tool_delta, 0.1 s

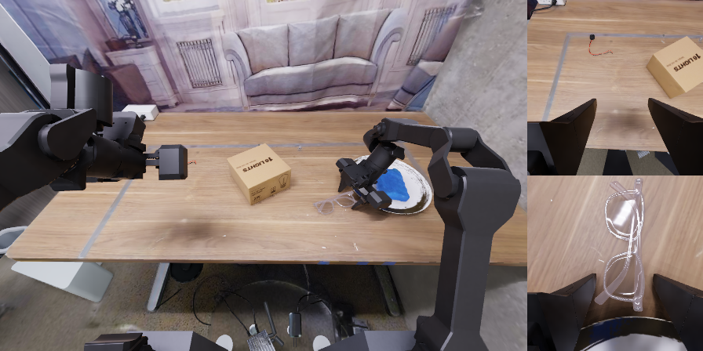R 258 528 397, -35 93 -13, -34 0 94, 67. L -237 309 314, -2 77 64, 100 0 3, 61. Camera 542, -1 73 69, 100 1 0

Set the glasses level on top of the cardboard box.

R500500500500500500495 L500500500500500500499
